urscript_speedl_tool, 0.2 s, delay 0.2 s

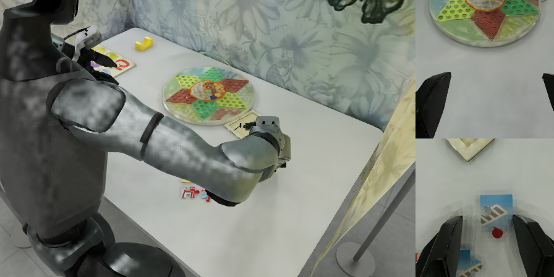R 128 564 500, 3 83 55, 100 1 -7, 42. L -242 452 707, 79 58 19, 25 -1 -97, 81. Camera 579, 0 70 72, 100 0 0

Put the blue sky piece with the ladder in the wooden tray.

speedl(in_tool([-0.001, 0.001, 0.001, 0.00, 0.00, 0.00]), a=5) # right
rq_move(122) # right
speedl(in_tool([0.000, 0.000, 0.000, 0.00, 0.00, 0.00]), a=5) # left
rq_move(0) # left
